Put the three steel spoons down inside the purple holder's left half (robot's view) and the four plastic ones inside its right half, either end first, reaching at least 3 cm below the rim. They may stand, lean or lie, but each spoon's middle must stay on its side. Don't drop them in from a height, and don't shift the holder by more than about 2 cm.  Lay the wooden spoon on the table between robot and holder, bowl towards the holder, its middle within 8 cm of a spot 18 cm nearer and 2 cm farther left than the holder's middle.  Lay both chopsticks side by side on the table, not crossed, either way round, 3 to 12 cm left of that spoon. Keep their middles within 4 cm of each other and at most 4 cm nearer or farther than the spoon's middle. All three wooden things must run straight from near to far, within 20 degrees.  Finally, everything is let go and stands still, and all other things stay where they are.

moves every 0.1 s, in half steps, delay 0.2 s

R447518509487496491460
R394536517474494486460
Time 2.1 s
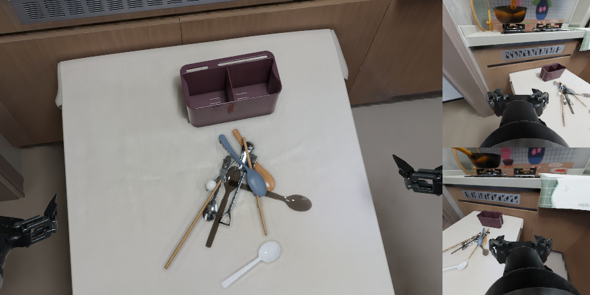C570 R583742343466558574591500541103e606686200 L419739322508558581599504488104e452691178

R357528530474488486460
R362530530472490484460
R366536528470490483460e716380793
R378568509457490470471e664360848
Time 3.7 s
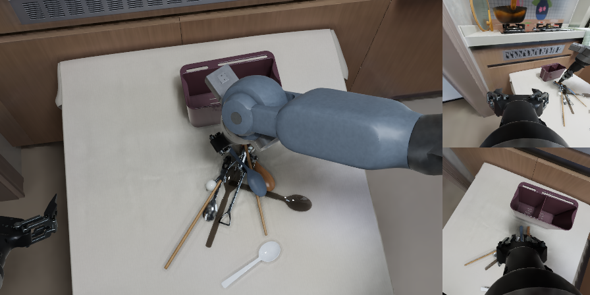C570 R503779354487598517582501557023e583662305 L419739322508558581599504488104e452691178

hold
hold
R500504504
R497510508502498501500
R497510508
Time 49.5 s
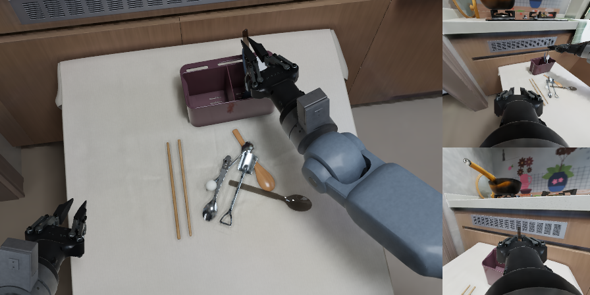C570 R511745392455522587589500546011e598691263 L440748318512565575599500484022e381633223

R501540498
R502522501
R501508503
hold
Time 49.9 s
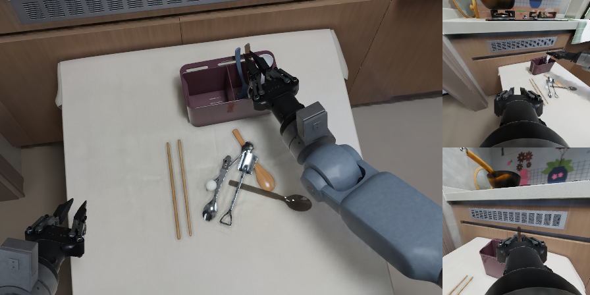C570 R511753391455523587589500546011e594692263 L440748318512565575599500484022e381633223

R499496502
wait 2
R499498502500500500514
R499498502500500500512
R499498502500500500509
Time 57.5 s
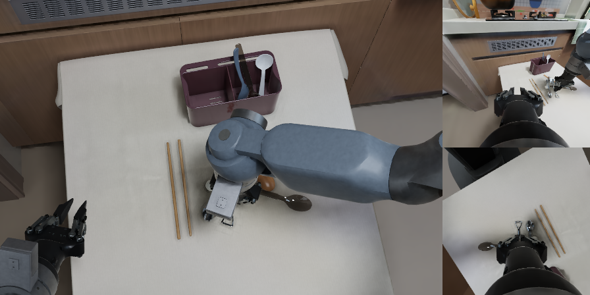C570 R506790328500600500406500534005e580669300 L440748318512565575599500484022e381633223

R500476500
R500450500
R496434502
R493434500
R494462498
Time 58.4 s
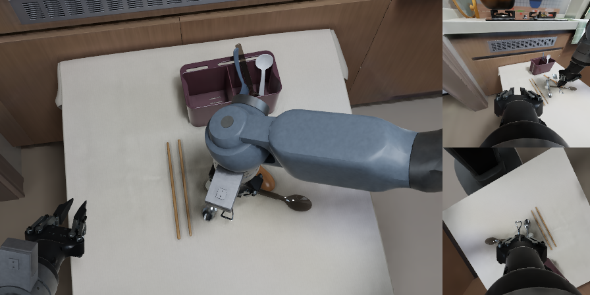C570 R506778328500600500406500534005e585665302 L440748318512565575599500484022e381633223

R475464536495536530496
R474456552493544536496
R468458546493542536496
R469458544493542536496
R470456543493544536496
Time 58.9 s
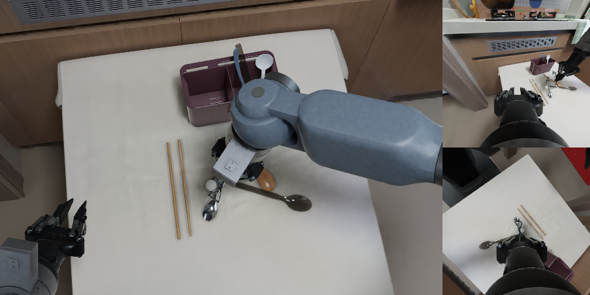C570 R500770336476597499421481559005e594666299 L440748318512565575599500484022e381633223

R472458544492544535496
R470458543491542537496
R471458545493542536496
R473458547493544536496
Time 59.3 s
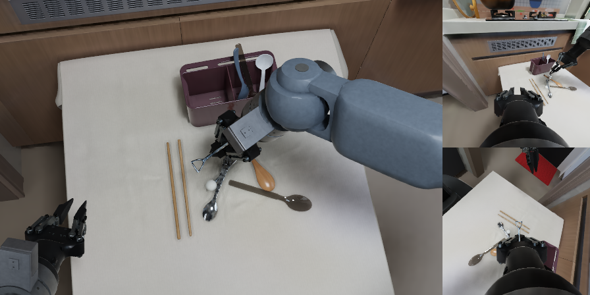C570 R493760346452588505450468581005e601670293 L440748318512565575599500484022e381633223

R472458544493542536496e511540450
R476462544493542536496
R481464545491544537496
R484464544491542537496
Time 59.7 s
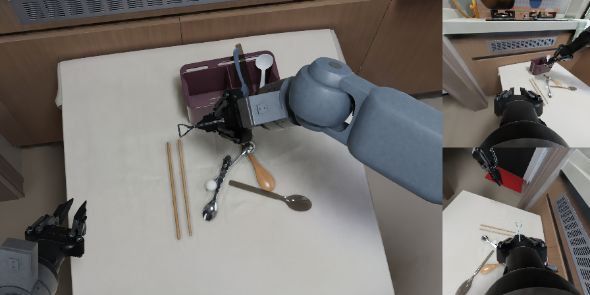C570 R488751357435573520487463592005e604676284 L440748318512565575599500484022e381633223

R489466547493542536496
R493468548493542536496
R497472546492542538496
R504472550492542538496
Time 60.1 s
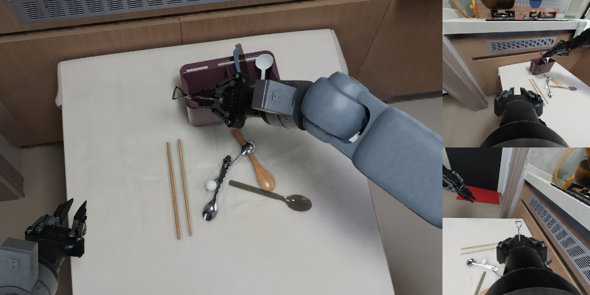C570 R485744367426556538525470592005e602684274 L440748318512565575599500484022e381633223

R506476549492542535496
R507474552492544535496
R505494548492542535496
R507516545492540535496
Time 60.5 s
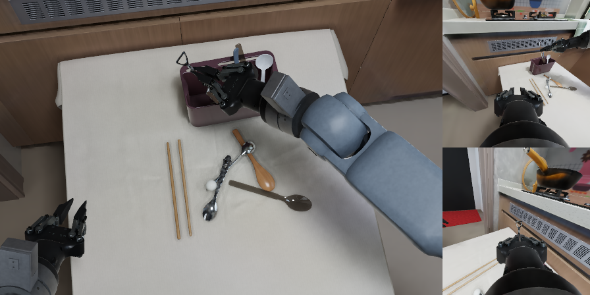C570 R486737378429539559559486580005e595691265 L440748318512565575599500484022e381633223

R510562525493526522496
R508592505497510508496
R513602499
R508592495
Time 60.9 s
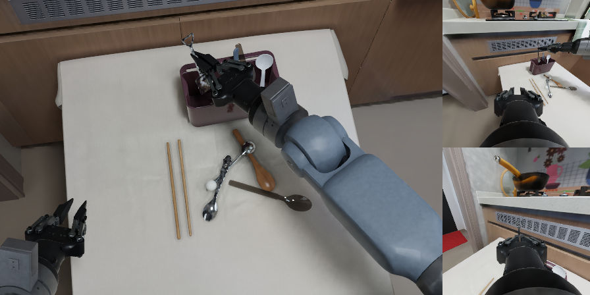C570 R487742384435528570573499568005e586695260 L440748318512565575599500484022e381633223

R504570498
R505556496e490492522
R504544498e497492524
R506538499
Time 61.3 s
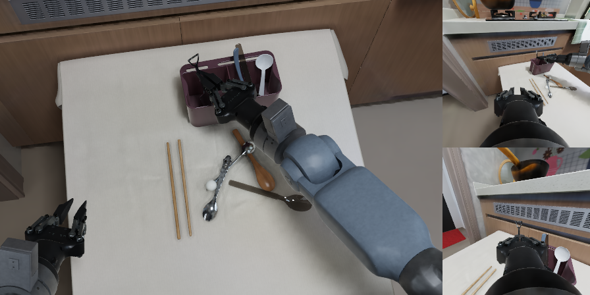C570 R488759383435529571574500568005e581695262 L440748318512565575599500484022e381633223

R503524499
R498510499
hold
hold
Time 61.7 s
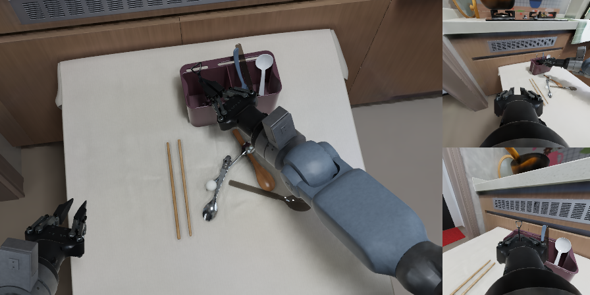C570 R489764383436530571574499568005e580694265 L440748318512565575599500484022e381633223

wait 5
R500500500500500500516
R500500500500500500516
R500500500500500500514
R500500500498500499505
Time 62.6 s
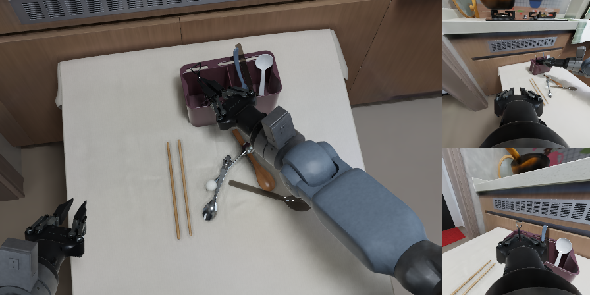C570 R488764383436529571574499568016e579694265 L440748318512565575599500484022e381633223

hold
hold
hold
hold
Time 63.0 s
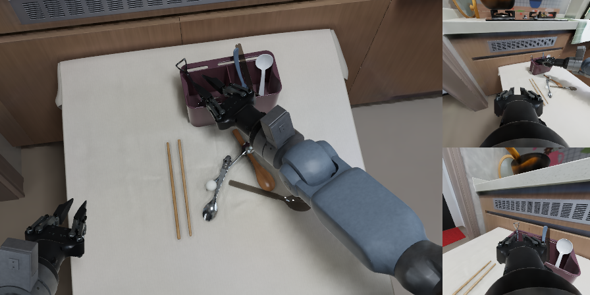C570 R488763383435530570574499568020e581694264 L440748318512565575599500484022e381633223

R534472462
R565444425501496498500
R547460423505478484500
R507478445508462472500
R490492463510456466500
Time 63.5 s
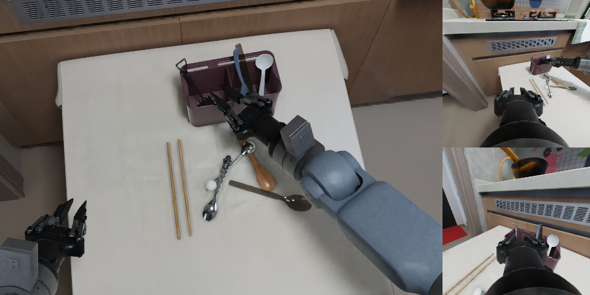C570 R498759372433534567569495572020e594693259 L440748318512565575599500484022e381633223

R496504469508456465500
R494508468508456465500
R496508469508458465500
R496510469508458465500
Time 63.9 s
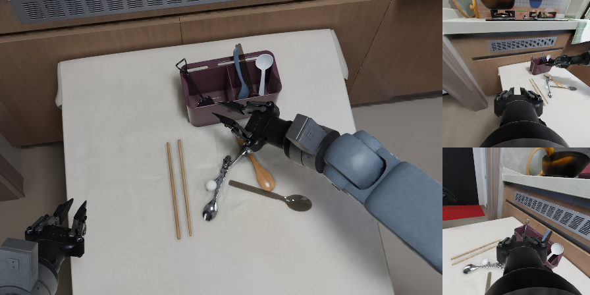C570 R496760365426546548543478587020e604688264 L440748318512565575599500484022e381633223

R496510469508456465500
R497510472508456465500
R498508473508458465500
R498510470508458465500
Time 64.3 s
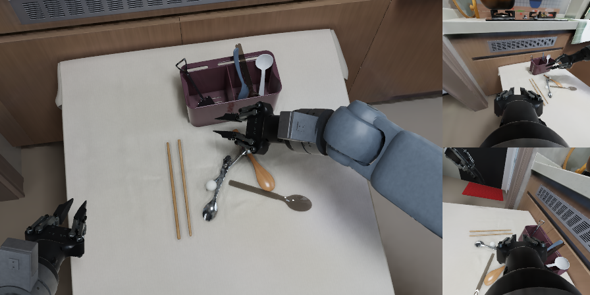C570 R496764357429566525502466594020e607681276 L440748318512565575599500484022e381633223

R498510470508456465500
R496510469508456465500
R495510471510458466500e464478546
R496514469508458465500e459482542
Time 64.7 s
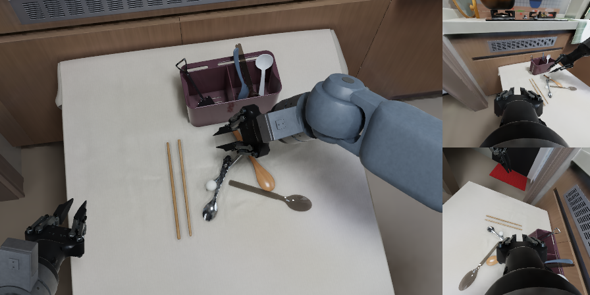C570 R496767350443582509464466587020e603674286 L440748318512565575599500484022e381633223

R493514467508456465500
R493520467508456465500
R498528466508456465500
R499536461508456465500
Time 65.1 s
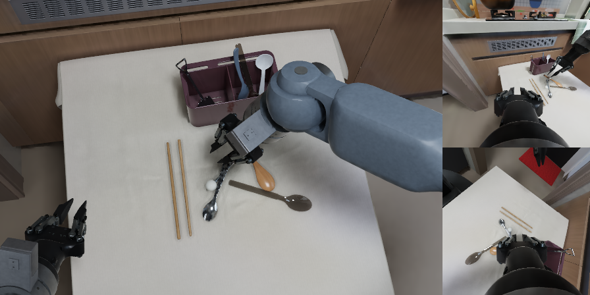C570 R496771342465594500432474568020e594671295 L440748318512565575599500484022e381633223

R499538461508458465500
R497540460507458464500
R499542461507458464500
R499524480504476479500
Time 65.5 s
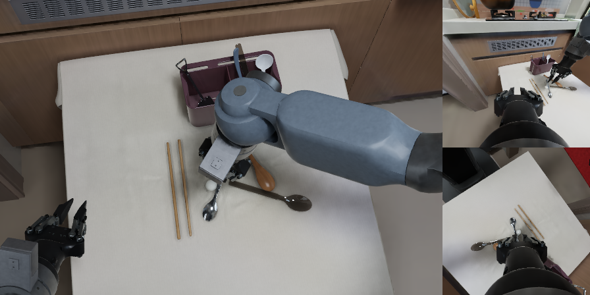C570 R496778334490599497410492542020e581668300 L440748318512565575599500484022e381633223

R500508496502492494500
R507500507
R503500502
hold
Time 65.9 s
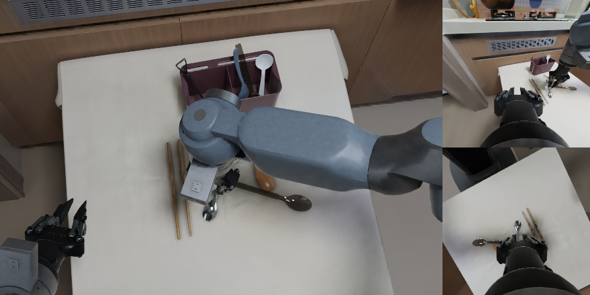C570 R496781331500600499405500532020e573668301 L440748318512565575599500484022e381633223

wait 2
R499504497501502498500
R500508493
R500510488
R503512488
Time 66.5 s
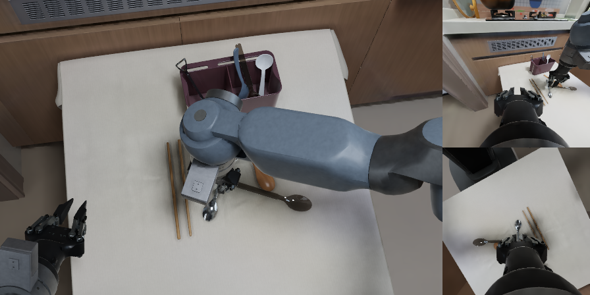C570 R496782331500600500405500532020e573668301 L440748318512565575599500484022e381633223

R500514488502502501500
R501514491
R501514491
R502514497
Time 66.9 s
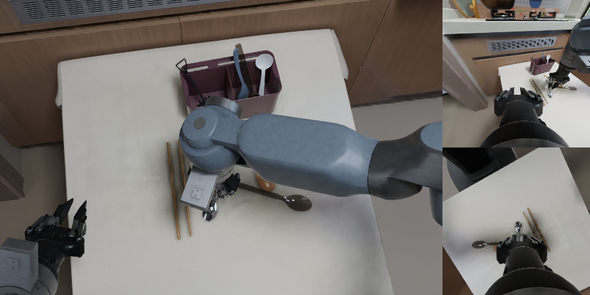C570 R496784329500600500406500533020e573669300 L440748318512565575599500484022e381633223

R502514497
R500516496
R499516497
R499516497
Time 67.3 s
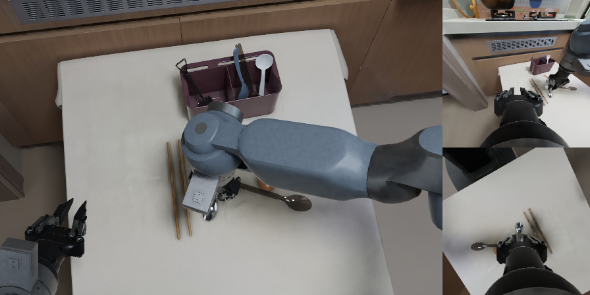C570 R496786329500600500406500533020e572670300 L440748318512565575599500484022e381633223

R501516498
R501516498
R502516497
R502510497
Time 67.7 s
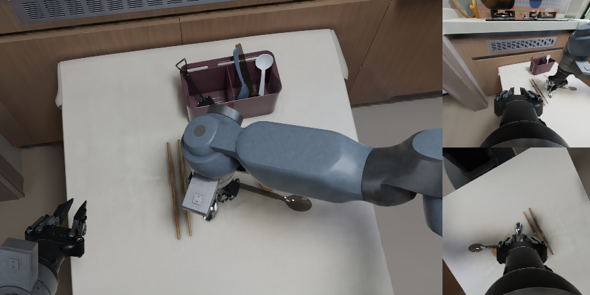C570 R496789329500600500406500533020e571671299 L440748318512565575599500484022e381633223

R500504496
hold
R500500500
hold
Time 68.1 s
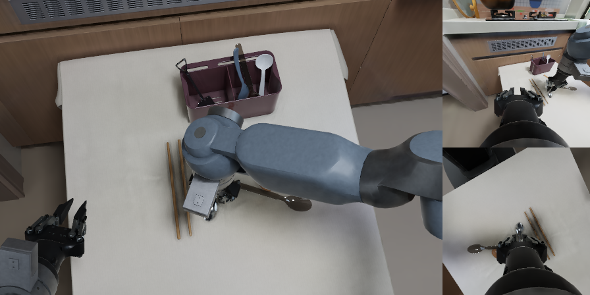C570 R497790329500600500406500533020e570672298 L440748318512565575599500484022e381633223

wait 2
R500500500500500500480
R500500500500500500480
R500500500500500500488
R500500500500500500492
R500500500500500500492
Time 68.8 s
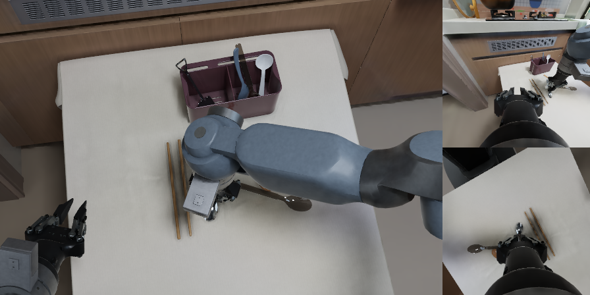C570 R497790329500600500406500533010e571671299 L440748318512565575599500484022e381633223

R500500500500500500492
R500476500
R500450500
R496434502
R493434500
R494460498
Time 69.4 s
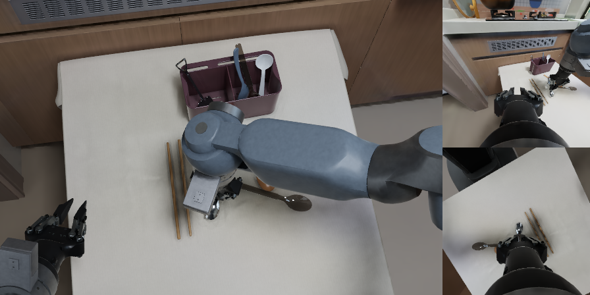C570 R497783329500600500406500533010e573670300 L440748318512565575599500484022e381633223

R494484501
hold
hold
hold
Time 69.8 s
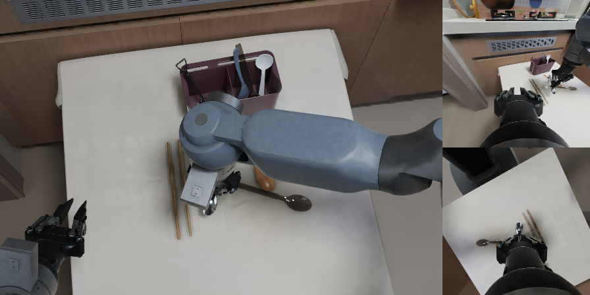C570 R496778329500600500406500533010e577668301 L440748318512565575599500484022e381633223

R494484517496518517492
R483466537493536533492
R487460551493546541492
R479460544493544541492
R480460539491542540492
R479458544491542540492
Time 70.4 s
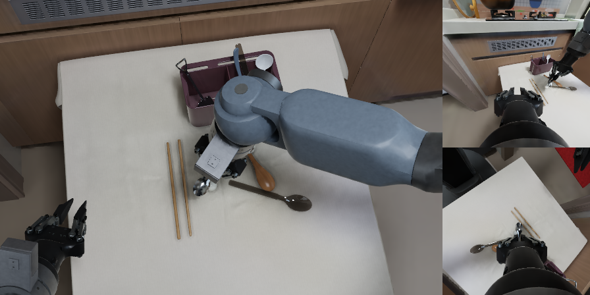C570 R493770338473596499422479559010e588669298 L440748318512565575599500484022e381633223

R483460546491544540492
R482462543491544540492
R482462543491542540492
R484460544493542541492
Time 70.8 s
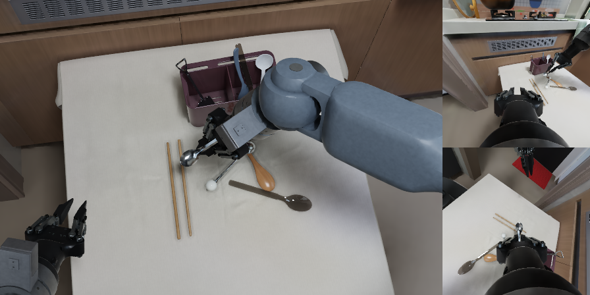C570 R488761347447585506453464581009e598673291 L440748318512565575599500484022e381633223

R490462546493544541492
R492464542491544540492
R497466546490544538492
R502466549491542540492e494542439
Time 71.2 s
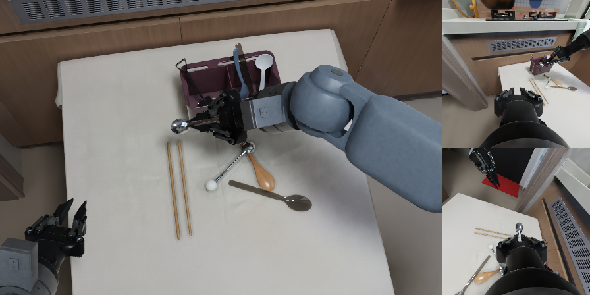C570 R485753356430569520487460591009e602679282 L440748318512565575599500484022e381633223

R508470550491542540492e488542438
R514474549490544541492
R519474552491544540492
R521476552491544540492
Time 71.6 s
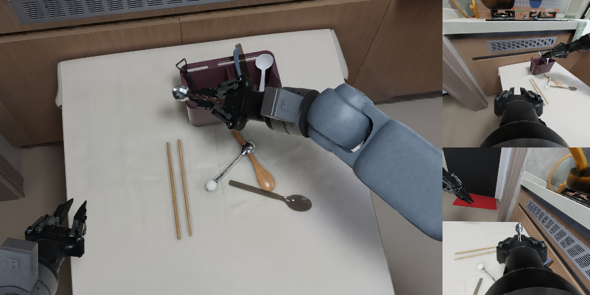C570 R486744369422546542531470590009e600687269 L440748318512565575599500484022e381633223

R523476553490544541492
R524478551490542541492
R522516543493536533492
R521552535493532526492
